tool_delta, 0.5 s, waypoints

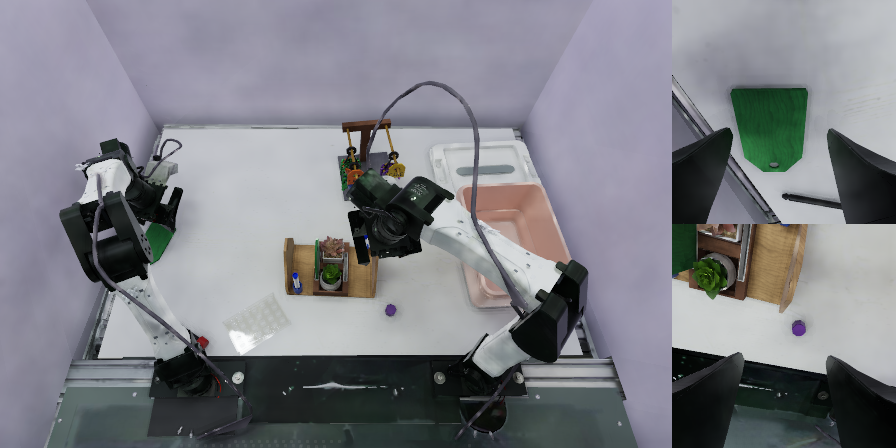R 96 755 383, -7 94 34, 98 0 20, 71. L -459 899 549, 8 97 24, 96 -2 -27, 84. Camera 948, 0 86 52, 100 0 0

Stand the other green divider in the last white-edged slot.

R500500500500500500501 L501493503501501501501
